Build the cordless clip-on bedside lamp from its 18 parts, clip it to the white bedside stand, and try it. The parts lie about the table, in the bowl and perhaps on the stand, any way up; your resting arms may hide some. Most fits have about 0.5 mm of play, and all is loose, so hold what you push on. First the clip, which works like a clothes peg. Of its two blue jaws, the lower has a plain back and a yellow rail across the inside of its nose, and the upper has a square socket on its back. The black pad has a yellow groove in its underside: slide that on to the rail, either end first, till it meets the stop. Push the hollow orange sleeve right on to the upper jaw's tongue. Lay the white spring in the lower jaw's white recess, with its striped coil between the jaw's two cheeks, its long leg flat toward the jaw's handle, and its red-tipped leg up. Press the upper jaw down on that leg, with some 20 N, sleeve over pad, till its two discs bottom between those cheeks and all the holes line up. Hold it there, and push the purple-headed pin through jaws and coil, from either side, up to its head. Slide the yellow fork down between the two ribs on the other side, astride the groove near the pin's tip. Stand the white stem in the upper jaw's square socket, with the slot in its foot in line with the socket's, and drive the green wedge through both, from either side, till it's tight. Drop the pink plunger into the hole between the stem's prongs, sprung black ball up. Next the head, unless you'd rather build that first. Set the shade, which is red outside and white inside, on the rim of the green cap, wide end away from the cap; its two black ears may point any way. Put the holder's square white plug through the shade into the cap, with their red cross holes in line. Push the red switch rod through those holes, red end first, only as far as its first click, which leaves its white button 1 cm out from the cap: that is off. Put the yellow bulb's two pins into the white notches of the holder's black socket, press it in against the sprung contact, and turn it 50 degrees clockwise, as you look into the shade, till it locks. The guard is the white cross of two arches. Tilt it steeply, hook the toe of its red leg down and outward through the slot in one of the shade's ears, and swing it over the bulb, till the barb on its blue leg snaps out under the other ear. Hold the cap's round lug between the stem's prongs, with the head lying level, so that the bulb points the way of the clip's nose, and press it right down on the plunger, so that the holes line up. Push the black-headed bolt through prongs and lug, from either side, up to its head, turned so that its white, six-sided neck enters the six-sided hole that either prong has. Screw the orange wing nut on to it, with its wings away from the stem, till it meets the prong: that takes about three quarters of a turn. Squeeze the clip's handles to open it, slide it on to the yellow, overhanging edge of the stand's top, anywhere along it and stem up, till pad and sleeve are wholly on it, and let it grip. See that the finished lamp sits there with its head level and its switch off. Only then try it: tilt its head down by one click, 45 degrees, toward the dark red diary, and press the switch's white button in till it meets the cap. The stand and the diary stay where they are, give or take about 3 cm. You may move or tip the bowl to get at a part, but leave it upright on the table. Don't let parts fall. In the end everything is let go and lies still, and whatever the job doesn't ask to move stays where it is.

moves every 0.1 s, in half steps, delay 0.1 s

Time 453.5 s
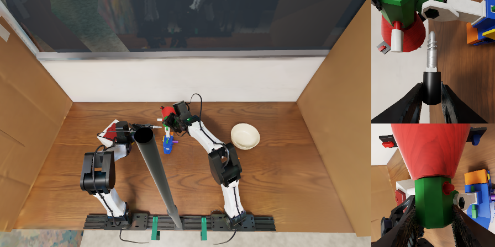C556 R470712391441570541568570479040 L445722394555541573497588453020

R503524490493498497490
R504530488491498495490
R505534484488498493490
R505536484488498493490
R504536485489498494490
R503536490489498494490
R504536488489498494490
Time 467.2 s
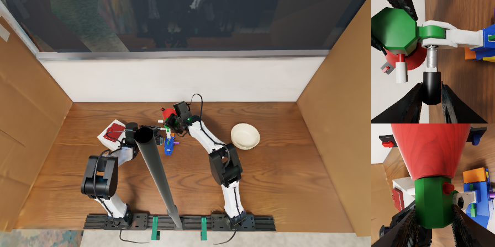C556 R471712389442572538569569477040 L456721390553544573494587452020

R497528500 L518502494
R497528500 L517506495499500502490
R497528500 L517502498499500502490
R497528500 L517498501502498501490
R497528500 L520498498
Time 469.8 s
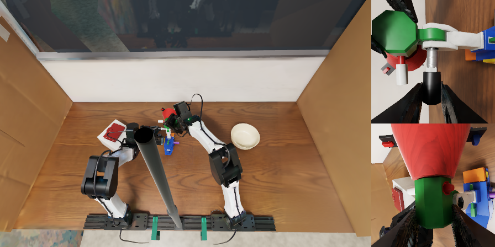C556 R471712389442572538569569477040 L457721390552544573495587452020

R497528500 L522500498
R499528502 L510500500
R497528503 L503500503
R499528504 L503500503
R499528504 L503500503
R499528504 L503500503
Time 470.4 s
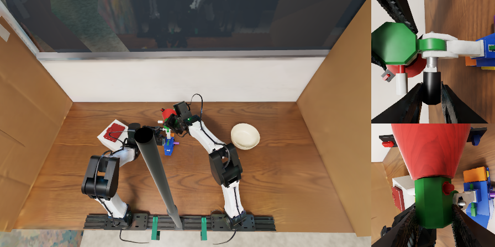C556 R471712388441572537569569477040 L459721389554544572494587452020

R499528504
R497528503
R497528503
R499528504 L496498502
R499528504 L496500502
R497528503 L496500502
R497528503 L496500502
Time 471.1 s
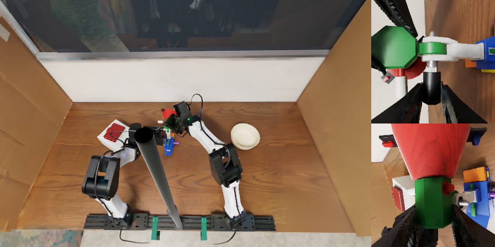C556 R471712388441572537569569477040 L460721389553544573494587452020

R499528504 L496498502
R499528504 L496500502
R497528503 L496498502
R499528504 L496500502
R499528504 L496500502
R499528504 L496498502
R497528503 L497498503
R499528504 L497498503
R499528504
R499528504
R497528503 L497498503
R499528504 L497498503
R499526504 L503500497500496500490
R498524506 L508500493502492501490
R498524506 L511500493500494500490
R498524506 L513500493
R495522506500500497490 L518500494
R493522505 L519500492
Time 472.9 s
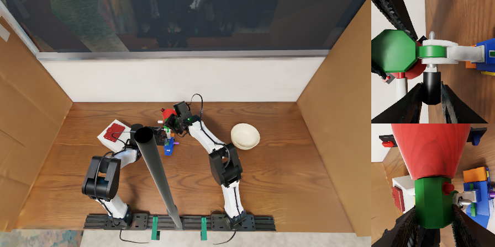C556 R471712388441572537569569477040 L461721388550544574495587452020

R490520502500500500490 L522498492500504497490
R488518503 L523498490500506497490
R488520503 L520498491500506497490
R485518503499498502490 L524498489501508496490
R482516501500496503490 L531496487501510496490
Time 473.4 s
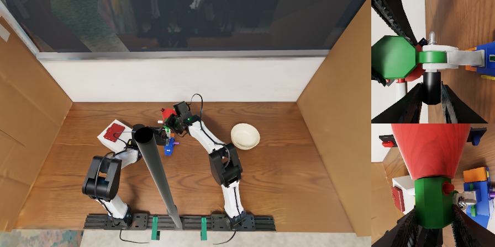C556 R471712388441572537569569477040 L462721388550544575495587452020

R479514501 L533496485501512496490
R477514500 L535496485499514494490
R477514500 L534496484499514494490
R479514501 L534496484499514494490
R479514501 L534496484499514494490
R479514501 L535496485499514494490
R479514501 L535496485499514494490
R479514501 L533496485499514494490
R479514501 L533496485499514494490
R479514501 L533496485499514494490
R477512500502496504490 L530496488501516493490
R476512501502496504490 L526494493500518490490
R473512499501494506490 L528494491502518491490
R471510497501494506490 L530494491502518491490
R468508498502492507490 L534498486499520492490
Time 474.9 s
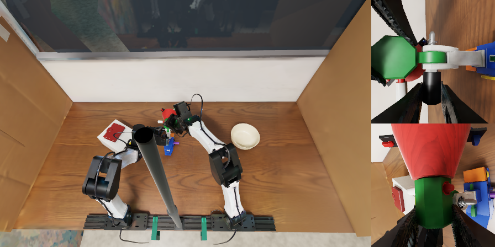C556 R471712388441572537569569477040 L462721388550544575496587452020

R466506498502492507490 L537502483498522490490
R467506497502492507490 L537502483498522490490
R469504501504494508490 L533498485499520492490
R472500503505494507490 L529496490500518490490
R472502503505494507490 L530492491502518491490
R472500503505494507490 L529488493502518491490
R472500503505494507490 L530492491502518491490
R472500503505494507490 L529494490502518491490
R472500503505494507490 L529496490500518490490
R472502503505494507490 L529496490500518490490
R470500502505494507490 L529494490499518492490
R470500502503494505490 L529494490501518493490
R472500503503494505490 L530494491502518491490
R472500503505494507490 L529494490502518491490
R472500503505494507490 L529494490501518493490
R472500503503494505490 L529494490501518493490
R469500501502494507490 L532496489499518492490
R467500499504492508490 L533498488499518492490
R466498498502492510490 L533500488499518492490
R464498494502492510490 L533502485496518492490
R462498493502492510490 L534504486496520492490
R461498492500490510490 L535506485496520492490
R461498492500490510490 L535506485496520492490
R459498493501490511490 L535506485496520492490
R459496493501490511490 L535506485496520492490
R461498492500490510490 L535506485496520492490
R461498492500490510490 L535506485496520492490
R459496493501490511490 L535506485496520492490
R459498493501490511490 L535506485496520492490
R461498492501490511490 L535506485496520492490
R461498492500490510490 L535506485496520492490
R461498492500490510490 L535506485496520492490
R459492493501490511490 L536498488499520492490
R458486495503490512490 L536492490502520491490
R454480494504488514490 L539486493505520491490
R449476493505488517490 L539480496506520489490
R447468493508486519490 L542486493503522490490
R444464493508486519490 L543490488503522490490
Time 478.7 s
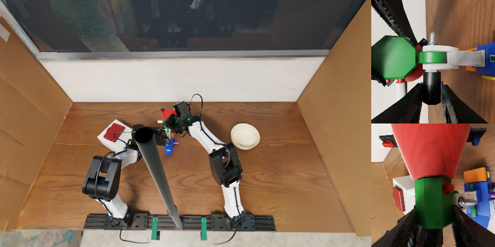C556 R471712389441571538569569478040 L462721389550543575496588452020

R444464493508486519490 L543490488503522490490
R445462495508486519490 L544496484500522490490
R446462497511486519490 L545502482498524490490
R446462497511486519490 L543502481498524490490
R447468496509488518490 L546496481498524490490
R450472496507488516490 L548492482499526489490
R450472496507488516490 L548492482499526489490
R450472496507488516490 L548492482499526489490
R450472496507488516490 L548492482499526489490
R450472496507488516490 L548492482499526489490
R450472496507488516490 L548492482500526490490
R450472496507488516490 L548492482499526489490
R450472496507488516490 L548492482499526489490
R450472496507488516490 L548492482500526490490
R450472496507488516490 L548492482500526490490
R450472496507488516490 L548492482499526489490
R448474489505486517490 L544490487500522490490
R446474485502484517490 L540488491503520490490
R444474483502484517490 L540488491503520490490
R442476479501484518490 L538486494505518491490
R440476472498482519490 L535486498505518491490
R442478474498482519490 L535486498505516491490
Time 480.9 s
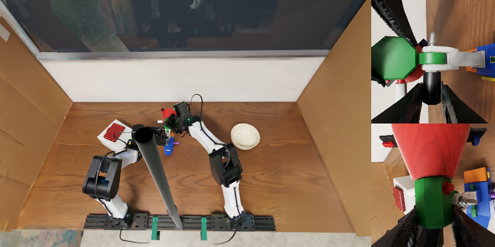C556 R471712389440571538568569478040 L462721389550543575496588452020

R442478474499482517490 L534484499505516494490
R442476474499482517490 L531484499505514494490
R444476478499484517490 L534486496503516493490
R444476481502484517490 L535486495503518493490
R444476481502484517490 L535486495503518493490
R444476481502484517490 L535486495503516493490
R444476481502484517490 L535486495503516493490
R444476481502484517490 L535486495503516493490
R444476481502484517490 L535486495503516493490
R444476481502484517490 L535486495503518493490
R444476481502484517490 L535486495503516493490
R444476481502484517490 L535486495503516493490
R463484483498488512490 L524492496504510495490
R481492485498494506490 L510498498501504498490
R492496494500496503490 L503502500501500498490
R502500501500500500490 L494504501500498500490
R500498503500500500514 L497504500
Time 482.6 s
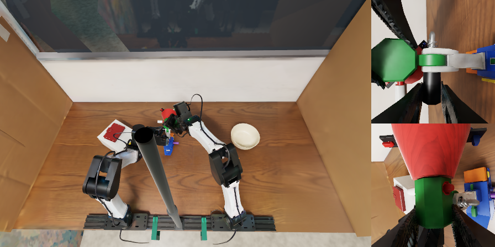C556 R470712388440571537568570478040 L463721389551543575496588453020

R499498502502500501514 L497504500
R497496503502500501513 L496502502
R495488509506500502500 L490504502
R494484511507500503500 L486504504
R494484511507500503500 L485504506500494503490
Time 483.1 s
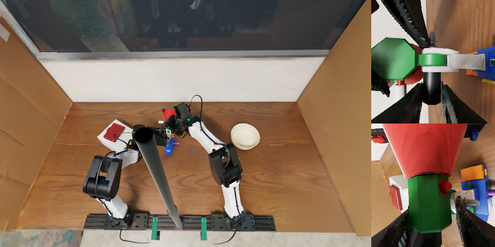C556 R471714387441573535570568476053 L464721388553542574496588453020

R523464506507502503500 L486504504
R552444499506506502500 L488504506
R564434484504504501500 L488504506
R569422481506502502500 L488504506
R584448478504498495510 L486504504500494503490
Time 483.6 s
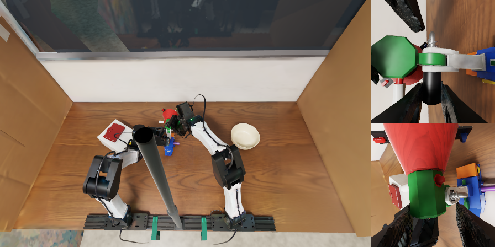C556 R477709385442574535570567475054 L464721388553542574496588453020

R594480473500492487510 L490504502
R616508465498486478505 L493504502
R632518460498482473500 L496502502
R643516459500478472500 L496502502
R645512457501476470500 L496502502
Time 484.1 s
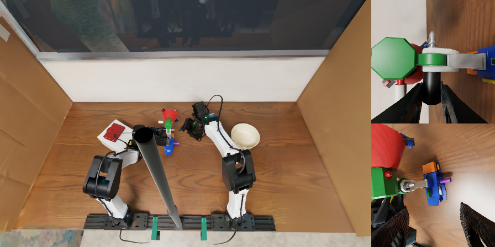C556 R499714377452584525580554472063 L464721388552542574496588453020

R645514457502474468500
R645518457502474466500
R647522457502474466500
R652524455500472464500
R654526455499472463500
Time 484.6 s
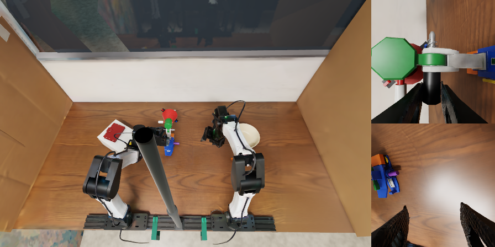C556 R531722365469595511592532480063 L464721388552542574496588453020

R656526453497472462500
R654534455494472459500
R656542453491472460500
R629536460492476465500
R604532466493480471500
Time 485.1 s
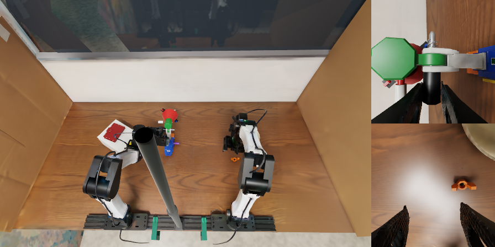C556 R560731356490599501599510491063 L464721388552542575496588453020

R557530484498484478500
R522534495500486484500
R507522498500492490500
R505512497499496494500
R506506499
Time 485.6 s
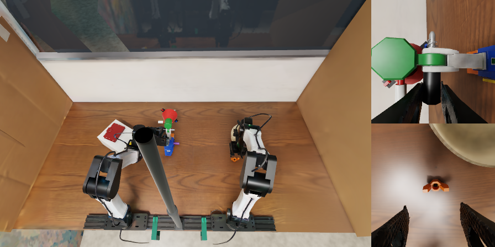C556 R566736354499600501600501499063 L464721388552542575496588453020

R506504499
R504502501
R504502501
R503502500
hold
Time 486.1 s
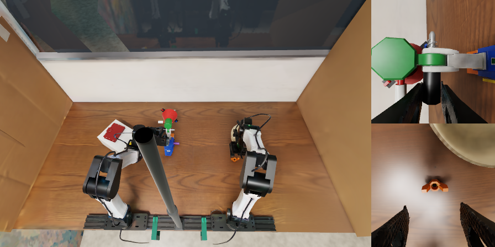C556 R566736354499600501600501500063 L464721388551542575496588453020

hold
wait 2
R506520499499502502500
R511538499500502503500
R508536496
R505536491
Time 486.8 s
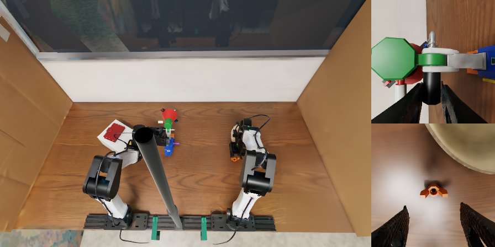C556 R567740354500600501600500500063 L463721388551542575496588453020

R503532497
R503532497
R501530496
R503520497
R500516497
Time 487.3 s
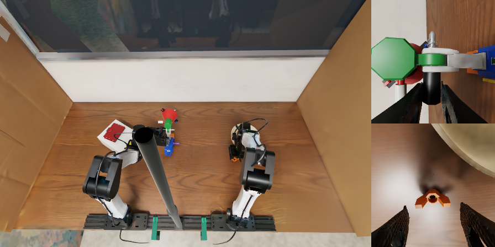C556 R567746354500600501600500500063 L463721388551542575496588453020

R498516499
R496518499497500500500
R493520499
R493516499
R496510499
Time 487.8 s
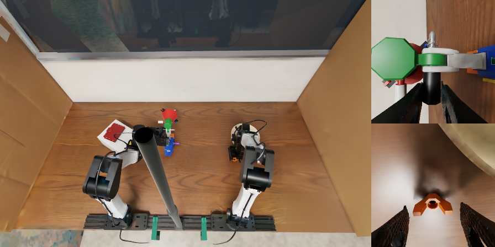C556 R567749354500600501600500500063 L463721388551542575496588453020

R496504499
R497504500
R497504500
R497502500
R496502499
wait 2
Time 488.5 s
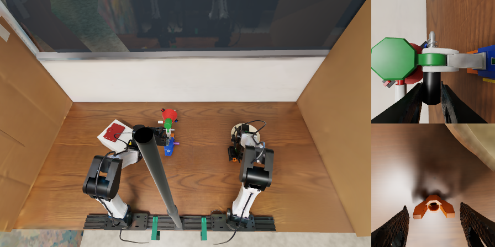C556 R567750354500600500600500500063 L463721388551542575496588453020

R500500500500500500460
R500500500500500500460
R500500500500500500460
R500500500500500500460
R500500500500500500460
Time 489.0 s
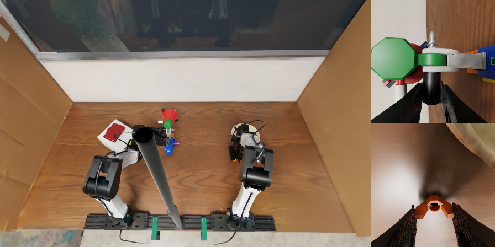C556 R567750354500600500600500500045 L463721388551542575496588453020

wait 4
R503450515507500498490
R506400531515500497490
R502372545521496499490
R497356567533490501490
R480364589543476507490
